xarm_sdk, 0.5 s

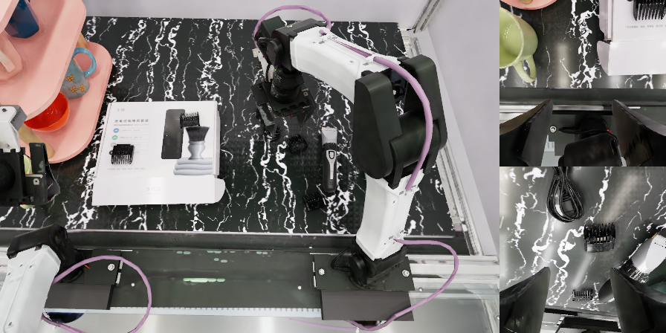R 326 -148 89, 13 1 -99, 38 -92 4, 65. L 119 329 176, 57 1 -82, 1 -100 0, 64. Camera -103 -67 724, 45 0 -90, 2 -100 1
right.set_servo_cartesian([326.4, -147.8, 88.8, 177.6, -7.1, 22.6])
right.set_gripper_position(637)
left.set_servo_cartesian([118.6, 328.7, 176.3, -179.8, -34.8, 0.7])
left.set_gripper_position(630)

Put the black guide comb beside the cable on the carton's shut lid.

right.set_servo_cartesian([320.9, -176.6, 73.1, 179.7, -4.8, 26.8])
right.set_gripper_position(641)
left.set_servo_cartesian([118.7, 328.8, 176.3, -179.7, -34.9, 0.6])
left.set_gripper_position(636)
